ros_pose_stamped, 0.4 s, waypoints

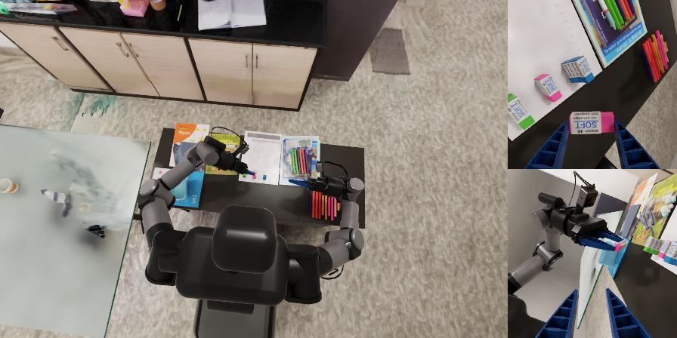R 349 -208 207, 10 99 -4, 37 -7 -93, 29. L 391 -6 144, -1 -68 -74, -40 -67 62, 43. Camera 63 -47 1266, 30 2 -95, 10 -100 1
right_pose: {position: {x: 0.3494, y: -0.2085, z: 0.2074}, orientation: {x: -0.713, y: -0.101, z: -0.164, w: 0.674}}
right_gripper: {position: 0.0287}
left_pose: {position: {x: 0.3906, y: -0.0063, z: 0.1438}, orientation: {x: 0.911, y: -0.194, z: 0.072, w: 0.357}}
left_gripper: {position: 0.0433}

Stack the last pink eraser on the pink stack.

right_pose: {position: {x: 0.3505, y: -0.2104, z: 0.2085}, orientation: {x: -0.714, y: -0.102, z: -0.166, w: 0.673}}
right_gripper: {position: 0.0293}
left_pose: {position: {x: 0.4103, y: -0.0175, z: 0.1106}, orientation: {x: 0.813, y: -0.542, z: 0.117, w: 0.181}}
left_gripper: {position: 0.0326}
